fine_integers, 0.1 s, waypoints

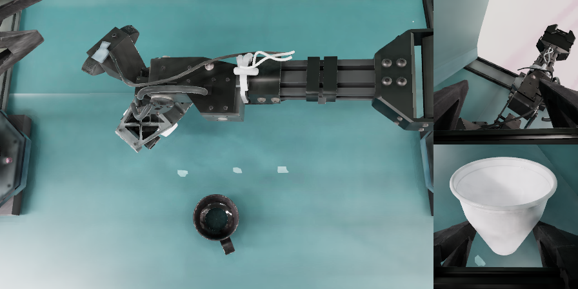R 75 112 70, 12 19 -97, 75 -66 -4, 53. L 87 201 361, 31 -95 9, -89 -26 37, 68. Camera -139 5 690, 26 1 -97, 0 -100 -1
7509,11234,6967,-27425,-12238,-2850,5291,8660,20066,36082,14518,-6769,12070,6823

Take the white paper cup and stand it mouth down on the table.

8097,9771,10373,-27284,-8487,-4570,5038,8660,20071,36057,14456,-6847,12057,6822
